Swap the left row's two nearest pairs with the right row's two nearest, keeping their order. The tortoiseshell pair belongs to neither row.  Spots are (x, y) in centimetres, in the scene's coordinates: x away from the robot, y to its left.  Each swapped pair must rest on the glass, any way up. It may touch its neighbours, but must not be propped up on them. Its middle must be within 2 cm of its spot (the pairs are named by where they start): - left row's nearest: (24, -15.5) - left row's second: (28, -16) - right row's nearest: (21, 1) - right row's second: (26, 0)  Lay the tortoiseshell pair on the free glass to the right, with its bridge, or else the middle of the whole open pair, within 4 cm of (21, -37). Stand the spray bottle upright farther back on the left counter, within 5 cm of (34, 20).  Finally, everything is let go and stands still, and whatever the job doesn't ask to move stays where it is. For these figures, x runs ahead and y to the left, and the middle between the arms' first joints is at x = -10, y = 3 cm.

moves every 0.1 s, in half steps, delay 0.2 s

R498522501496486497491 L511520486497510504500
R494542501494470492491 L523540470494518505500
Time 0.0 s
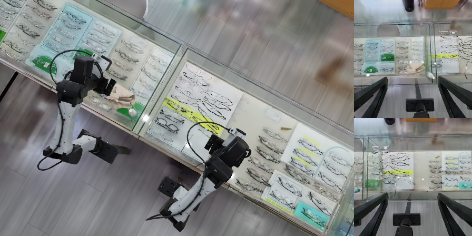C582 R551806265522589539587500451098 L429804331522588542588501452098

R489554501493460490485 L532558457491528509490
R488548504495456487490 L535558450493534508490
R490530507500458487495 L531548455497532508494
R491530509502458486490 L533550456497532508493
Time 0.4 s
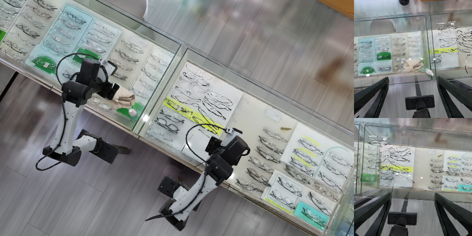C582 R550815264518592536593496464081 L433813326523591534582501443089

R489532510501456488490 L535552455497534506493
R488534508499458489495 L533552458497532506500
R489534510499458489490 L530552458495532507494
R488536508499458489490 L534552457495532507494
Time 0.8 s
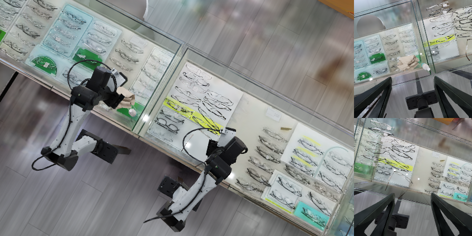C582 R549822265516592536598490482071 L439823318524594525571501429083

R488534508502458490494 L533550458497530506500
R486542507499454489490 L529554460495532507495
R484548508498448488490 L525552465497532506495
R484556508497444486485 L521554471497528506495
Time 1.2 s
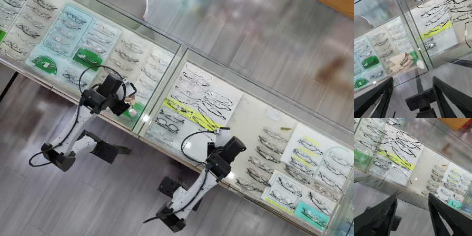C582 R548829265513593535599486500058 L445833311523596516558500418075

R486556507497442486490 L518556475497522504500
R488554511497440486485 L513554482499514503500
R486552512497438486490 L511552487500508500500
R486564512498442488488 L510540493
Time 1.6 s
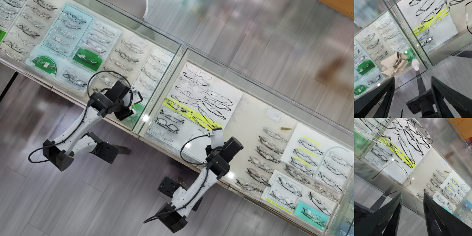C582 R547840264510594533595481525039 L447842306521597510548499412071

R483572511497450490493 L509532495
R486556512499462494500 L505516497
R489546514503474496500 L504506498
R494540514505484497500 L502500499
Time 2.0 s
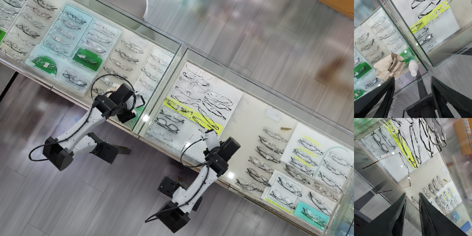C582 R546851264507595531586478547028 L449849305521597510545499411071

R491544509503490501500
R490540507502492504500 L497502495
R491532509502494504500 L495502494
R490526507504494503500 L494502492
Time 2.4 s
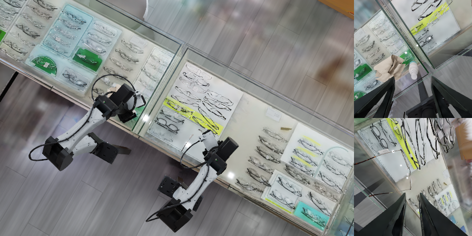C582 R546857265508594532583476550028 L450849306523597511545500411071

R488524506502494504500 L494502492
R487522505502494504500 L494502492
R487522505500494504500 L495500494
R486524503500494504500 L495502496
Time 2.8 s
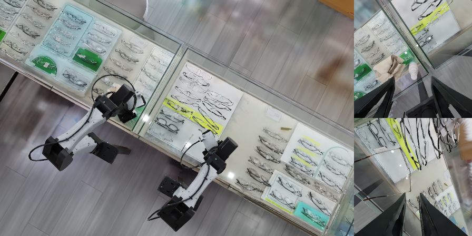C582 R546860265509594533583475550028 L449850305523597511545500411071

R485520501501494506500 L498502496
R487514500501496506500 L498502496
R487508500501496506500
R487506500501496506500
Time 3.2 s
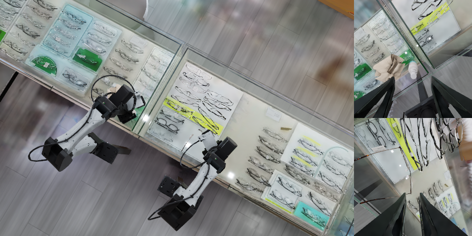C582 R546863265509594533583475550028 L449850305523597511546500411071

R484508499499496507500
R484508499499496507500
R486506498498496505500
R487504497
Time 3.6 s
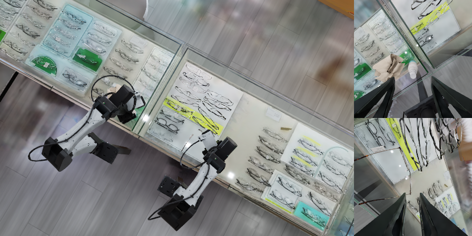C582 R546863266508594534583475550028 L449850305522597511546500411071

R490502498
R494502497
R496502497
hold
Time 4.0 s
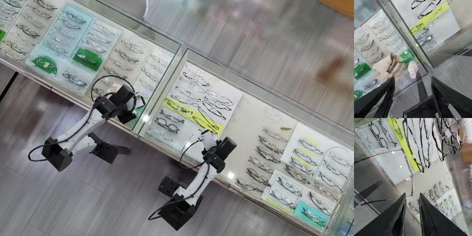C582 R545863266506594534582476552028 L449850305522597511546499411071

hold
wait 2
R508518503500498500500 L497522499
R514538506500494500500 L495542498
R517544507 L495564498500502500493
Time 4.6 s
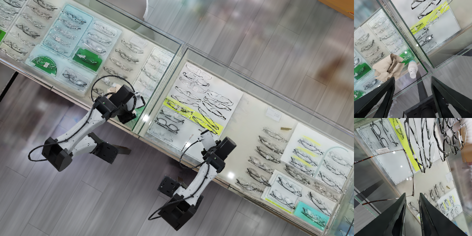C582 R545864265506594533582477552028 L449850305522597511546499411071

R520536512504496498500 L500562504504502498493
R523520515508500494500 L508552512506502495500
R522508516508500494500 L513532516508502494500
R517508511506502495500 L513528516508502494495
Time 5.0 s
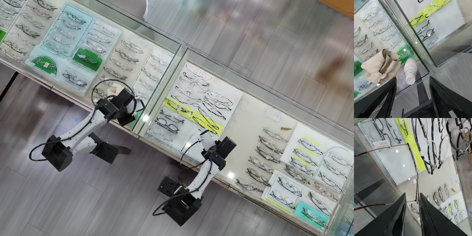C582 R545871266502595530581480556028 L446861302519598508546498411064

R516506510507502496500 L512528514506502495495
R515508508505502497500 L507530510
R514508506 L507528510
R514504506 L507516510
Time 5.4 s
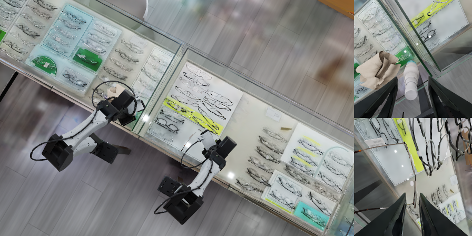C582 R545873266503595532580479556027 L447865303521597509546499411060

R513502504 L507516510
R513502504 L505516509
R512502505 L504522507
R511504503 L503522505
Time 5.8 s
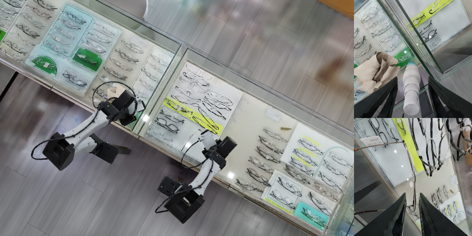C582 R546874267503595532580478556027 L448868303522597510546499411060

R511502503 L503518505
R511500503 L504510507
R511500503 L504506507
R511500503 L503504505
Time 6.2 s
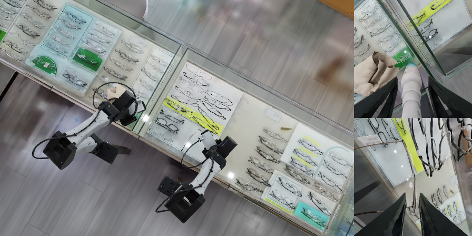C582 R546875267503595532580478556027 L447870303522597510546499411060

R508498503 L503504505
R505498502 L502506504
L502504504
hold
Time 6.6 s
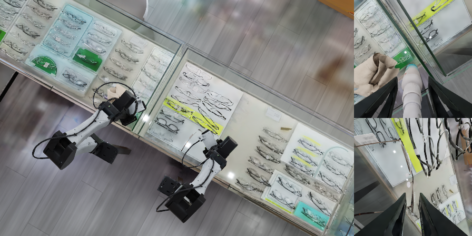C582 R547875267504594533580477555027 L448870304522597511546500411060

hold
hold
hold
hold
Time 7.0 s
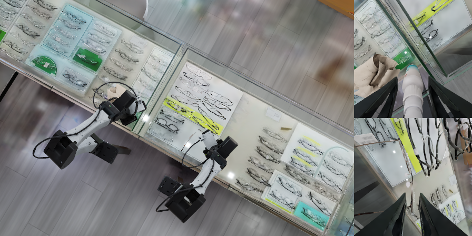C582 R547875267504594533580477555027 L448870304522597511545500411060

R500500500500500500495 L499500498498500501495
R500500500500500500495 L499500498500500500495
R500500500500500500492 L499500498500500500492
R500500500500500500492 L499500498500500500492
R500500500500500500492 L500500500500500500492
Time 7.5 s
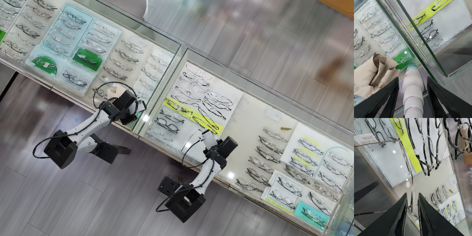C582 R547875267504594533580477555021 L448871304522597511545500411053

R500500500500500500493 L500500500500500500492
R500500500500500500494 L500500500500500500492
R500500500500500500495 L500500500500500500492
R500500500500500500495 L500500500500500500492
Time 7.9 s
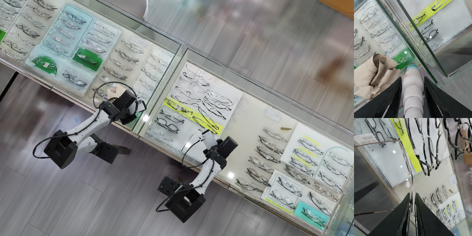C582 R547875267504594533580477555009 L448871304522597511545500411041

R500500500500500500495 L500500500500500500492
L500500500500500500492
L500500500500500500492
R500500500500500500506 L500500500500500500492
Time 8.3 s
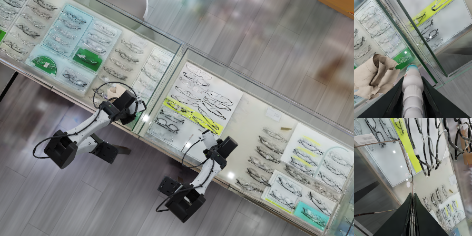C582 R547875267504594533580477555005 L448871304522597511545500411032

L500500500500500500495
L500500500500500500506
R500474500 L500472500
R500446500 L500444500
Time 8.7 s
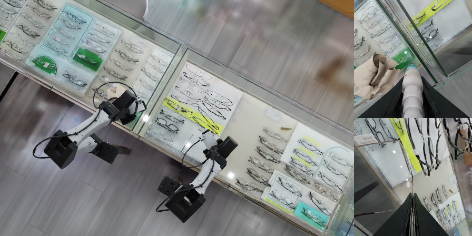C582 R547875267504594533580477555005 L448871304522597511545500411031

R525418492 L507410514500506500500
R553398484503502496500 L517388532503512496500
R571426472 L521414545501522497500
R568462462 L519458546496530502500
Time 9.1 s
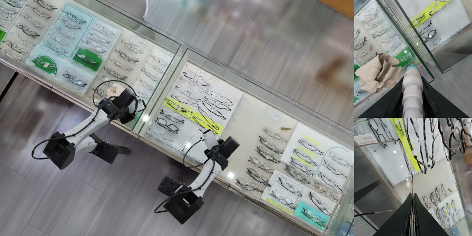C582 R552866267506594534581476553005 L449860307523597512544501410031

R562492459496494505500 L520492544494536505500
R538502474496492505500 L517496529495530503500
R544494480499492503500 L525486539501532497500
R556488482502492499500 L530482550502534495500
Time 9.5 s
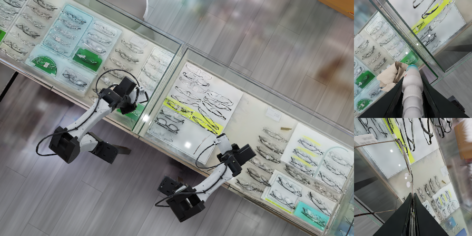C582 R564863260507594533584477550005 L451857315521598506532499405031

R574488478 L537484562502538495500
R556492482 L530488545500530496500
R552498482500494500500 L529488543500532496500
R553504481 L531486547500534496500
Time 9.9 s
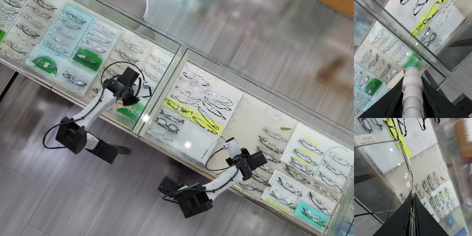C582 R575862256507594533584476549005 L455857324523597504518500402031

R569510478501496502500 L536486560500536496500
R554524479 L539490570500542496500
R528536490 L539490572498546496500
R508532503502494499500 L532490558498540496500
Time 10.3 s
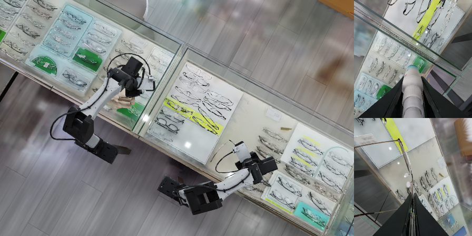C582 R584865251507594533584477549005 L460856333524597501503500400031

R502534508 L532492553496542497500
R500536504 L531492551495546498500
R498530505 L528494546495540498500
R497526504 L525508543493540499500
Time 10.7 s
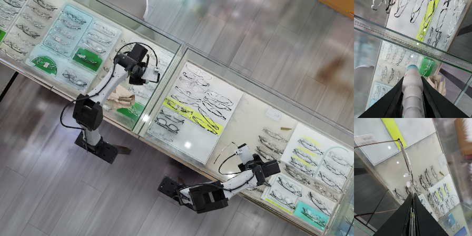C582 R586870251507594533583476550005 L465855346524597498483502402031

R496522505 L520518535491540500500
R496518505 L519516524490532498500
R493516504 L510530506492522497500
R493514504 L502536490490512498500
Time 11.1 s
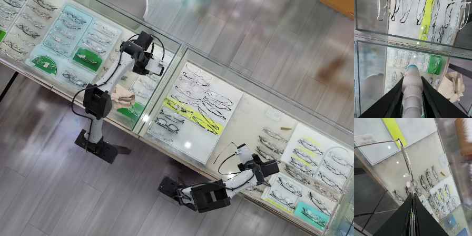C582 R586872251507594533583475551005 L470858356523597494465503406031

R493512504 L503538489492506497500
R492512502 L506542495494504497500
R492512502 L508542498495502498500
R490512503 L508530498
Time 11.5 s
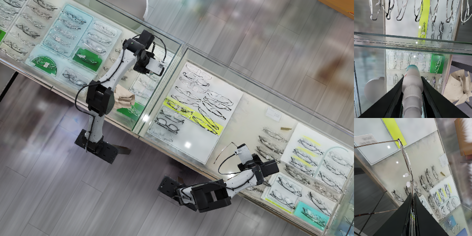C582 R586873251508594534582475551005 L469863355522597491461501408031

R490512503 L508526498
R490510503 L504524495
R490510503 L504528495495500498500
R490510503 L503530494495500498500
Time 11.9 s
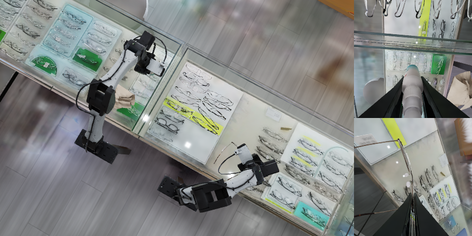C582 R587874251508594534582475551005 L470866356522597492461501408031

R491510500 L504530495495500498500
R493506499 L505526493495500498500
R496502500 L506518495495500498500
L503514494495500498500
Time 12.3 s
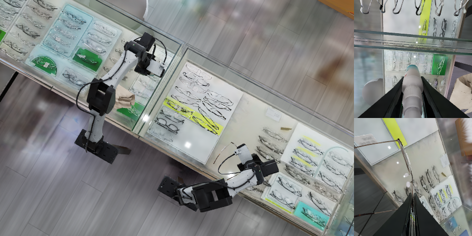C582 R586875252506594534583476551005 L470869356522597492461501408031

L503512494495500498500
L503510494493500499500
L503510492493500499500
L503508492493500499500
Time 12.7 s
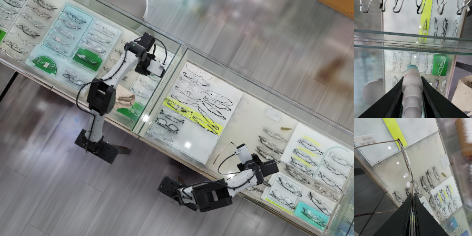C582 R586875252506594534583476551005 L470869356522597492461501408031

L503502494
L503498496
L501498497
hold
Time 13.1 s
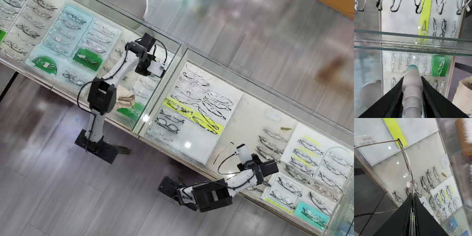C582 R586875252506594534583476551005 L470871355523597489461499408031

hold
hold
hold
R500502500498500501516 L501498502502500499539
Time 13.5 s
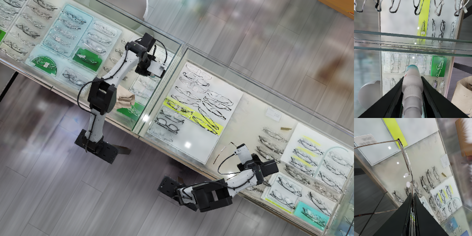C582 R586875252506594534583476551005 L470871355523597488461498408031

R500502500498500501516 L501498502502500499539
R500502500498500501510 L501498502502500499523
hold
hold
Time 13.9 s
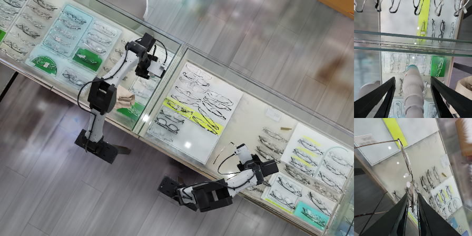C582 R586875252506594534583476551020 L470871355523597488461498408069

hold
R495474496 L507472501
R490450494 L512446498
R484424495 L530412489
R486400498502500495500 L545392474
R471414522502494495500 L559410454
